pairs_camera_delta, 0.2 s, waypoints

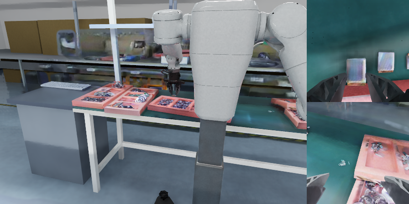R 753 -57 1081, -5 32 95, 100 -3 7, 79. L 142 -54 1468, 4 92 38, 86 16 -48, 26. Camera 464, 0 -95 -32

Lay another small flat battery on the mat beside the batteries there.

L: position x=+0 y=+15 z=+4 rotation rx=-0.1 ry=+0.1 rz=+0.0 grip=-26
